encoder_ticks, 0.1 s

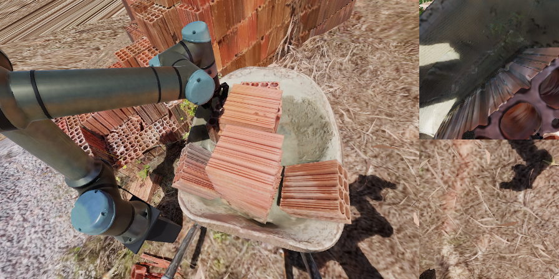R joints 45 -126 110 -96 -70 -40, 383 -558 806, 49 2 -87, -1 100 1, 88. L joints 61 -79 105 -119 -89 99, 540 360 529, 4 1 -100, 79 -61 3, 42. Camera 119 46 1041, 41 42 -81, 45 -87 -22
2566,613,3303,956,1256,1587,88,2743,1154,3246,698,1038,3175,42

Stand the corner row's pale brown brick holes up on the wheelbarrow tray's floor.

2566,613,3303,956,1256,1587,88,2744,1120,3205,774,1038,3175,42
